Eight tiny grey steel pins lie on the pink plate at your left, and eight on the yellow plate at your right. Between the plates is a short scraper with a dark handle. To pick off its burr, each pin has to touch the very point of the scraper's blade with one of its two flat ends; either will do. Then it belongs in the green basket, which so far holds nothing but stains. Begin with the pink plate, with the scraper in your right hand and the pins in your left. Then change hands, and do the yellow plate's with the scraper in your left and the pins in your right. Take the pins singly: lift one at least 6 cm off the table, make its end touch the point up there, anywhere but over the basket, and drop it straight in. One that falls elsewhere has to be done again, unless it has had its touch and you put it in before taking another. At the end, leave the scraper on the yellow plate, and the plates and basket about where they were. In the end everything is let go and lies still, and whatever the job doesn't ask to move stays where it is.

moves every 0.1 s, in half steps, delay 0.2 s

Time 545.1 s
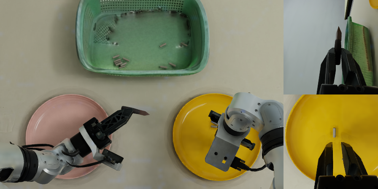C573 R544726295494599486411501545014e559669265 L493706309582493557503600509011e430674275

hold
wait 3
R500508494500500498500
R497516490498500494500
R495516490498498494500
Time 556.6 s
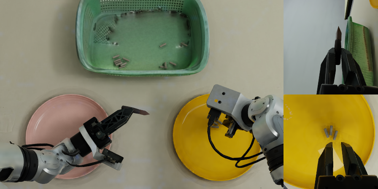C573 R545726307472595513545501589013e563672259 L493706309582493557503600509011e430674275

R504504498
hold
hold
hold
hold
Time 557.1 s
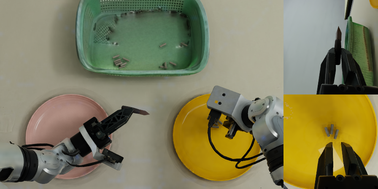C573 R546727307473595512545502589013e563672259 L493706309582493557503600509011e430674275

R496508504496514502500
R493514509494526502500
R492516507492530503500
R494516502494520504500
R496516500496510502500
R498514498
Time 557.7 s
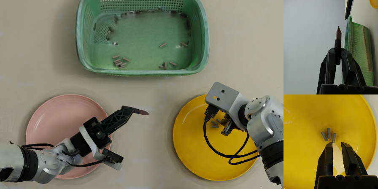C573 R545729308474596513555503583013e562673260 L493706309582493557503600509011e430674275

R498512498
R498514496
R498512496
R496512496
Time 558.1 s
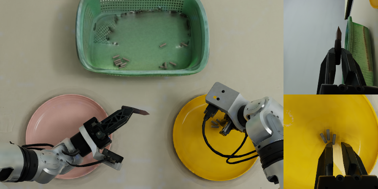C573 R545731308474596513558504582013e561675261 L493706309582493557503600509011e430674275

R498512494498500500486
R498512494498500500486
R498506494498498500495
R498506494
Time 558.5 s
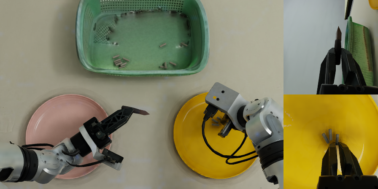C573 R545732309474595514558504581004e561675261 L493706309582493557503600509011e430674275

R498506494
R498506494
R498506494
R498506494
R498506494
R498506494
R498490496
R496476496
R467454495516490499497
R438434497536478499497
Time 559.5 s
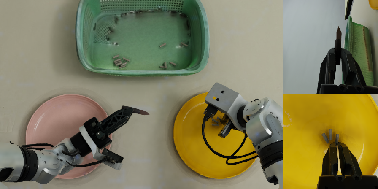C573 R545732308474596514558504582004e562675260 L493706309582493557503600509011e430674275

R403422496554466498497
R381420495562460499497
R377420496566460497497
R379422496566460497497
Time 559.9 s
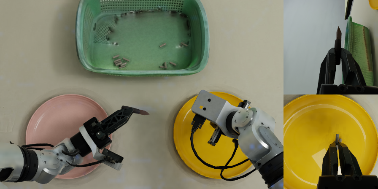C573 R535723307473592529547486587004e565672256 L493706309582493557503600509011e430674275

R389430497560466497497
R399438496552470498497
R430458504534484497497
R455474510518494497497
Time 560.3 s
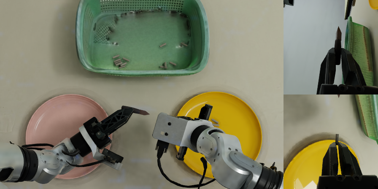C573 R514713305464578552527455586004e564674256 L493706309582493557503600509011e430674275

R483492509506500498497
R496494506
R504496506
R500494504
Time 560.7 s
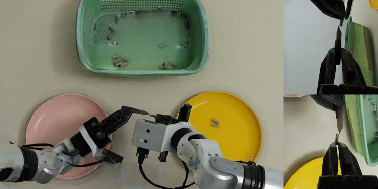C573 R506709305462573557522447582004e561676261 L493706309582493557503600509011e430674275

R500494504
R498494502
R500494502
R500494502
R500494502
R498496502
hold
